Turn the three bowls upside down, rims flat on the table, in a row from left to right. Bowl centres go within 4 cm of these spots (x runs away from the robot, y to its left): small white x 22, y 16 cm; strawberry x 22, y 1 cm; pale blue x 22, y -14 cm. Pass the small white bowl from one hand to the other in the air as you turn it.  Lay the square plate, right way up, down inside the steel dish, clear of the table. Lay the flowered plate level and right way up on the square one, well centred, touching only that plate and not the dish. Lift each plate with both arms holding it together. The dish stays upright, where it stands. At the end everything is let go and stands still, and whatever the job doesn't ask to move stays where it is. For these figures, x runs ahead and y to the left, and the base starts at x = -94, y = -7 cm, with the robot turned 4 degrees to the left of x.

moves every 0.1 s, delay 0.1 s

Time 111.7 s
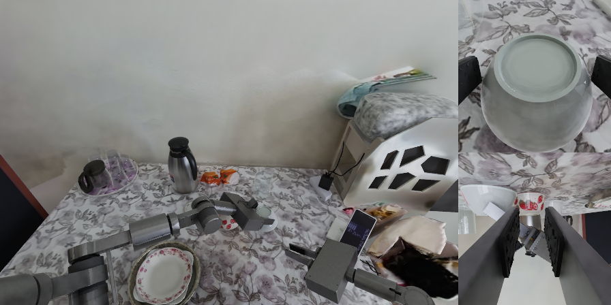C537 R550674348430541559434494426020e611660225 L537685392571560536552489416094e419627314 E500537

L499505502505504504490
L499504502504502503490e508507492
L500502502502501501490e510509489
L501503500500501500490
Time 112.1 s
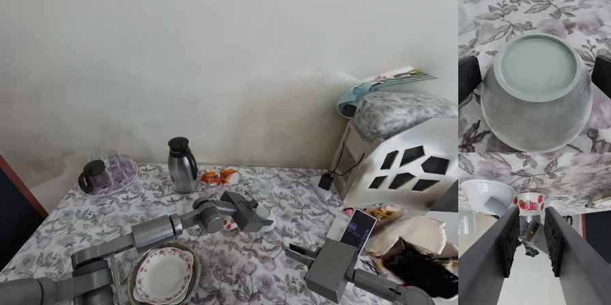C537 R550674348430541559434494426020e611660225 L537686393570561537549497413095e421628312 E500537

L500503501
L499503501501501501490
L499504501e506505493
L500503502502500501490e507505493
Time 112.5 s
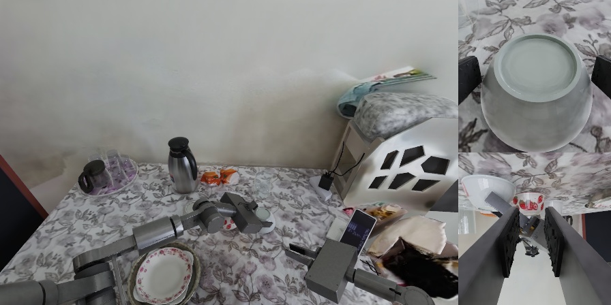C537 R550674348430541559434494426020e611660225 L536689393570562536548498412095e423629311 E500537

L500503501
L500504500
L500504500
L499504501
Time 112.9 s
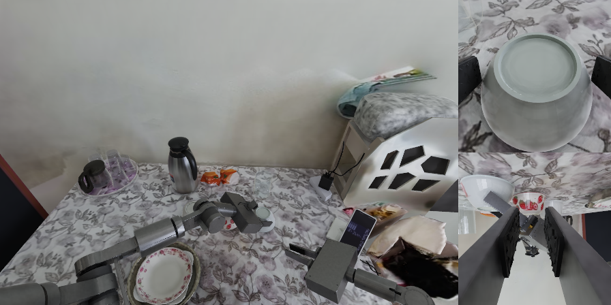C537 R550674348430541559434494426020e611660225 L536689394570561538548500412095e424630309 E500537

L500503501
hold
hold
hold
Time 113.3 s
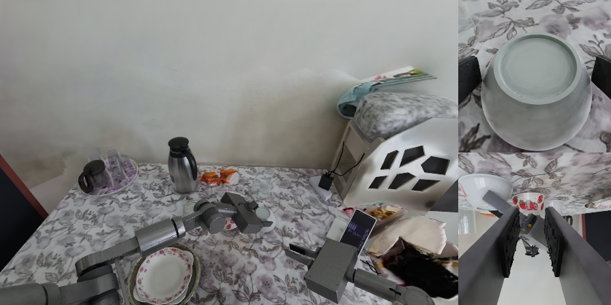C537 R550674348430541559434494426020e611660225 L537690394570561538548499412094e425630309 E500537

hold
L500500499500501500514
hold
L499494500
L499488500
